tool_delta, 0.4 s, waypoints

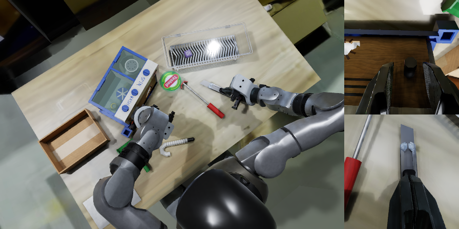R 180 811 211, -67 67 31, 43 1 90, 0. L -104 742 114, -37 90 22, -48 2 -88, 31. Camera 835, 0 99 16, 100 0 0

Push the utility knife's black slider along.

R507500517500495499500 L500500500500500500501
